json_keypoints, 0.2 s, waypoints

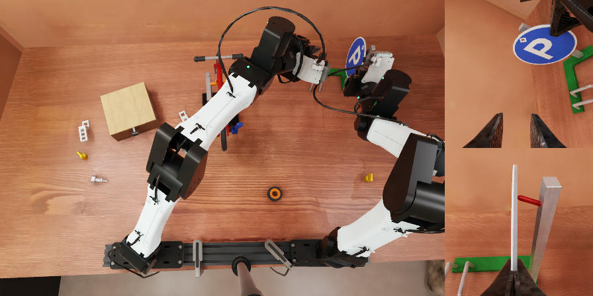R 514 -375 144, 94 -10 -33, -11 -99 0, 3. L 500 -211 239, 44 -83 -33, -51 7 -86, 23. Camera 60 23 786, 32 2 -95, -1 -100 -2
{"right": {"points": [400.9, -363.4, 183.5, 514.9, -363.9, 144.3, 512.4, -386.8, 144.2]}, "left": {"points": [447.2, -110.8, 278.9, 489.6, -209.1, 220.5, 511.4, -212.1, 257.2]}}

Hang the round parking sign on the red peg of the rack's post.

{"right": {"points": [398.5, -364.4, 179.9, 512.0, -366.4, 139.6, 509.8, -386.3, 139.5]}, "left": {"points": [447.0, -110.9, 278.9, 489.4, -209.0, 220.2, 511.6, -212.1, 257.5]}}
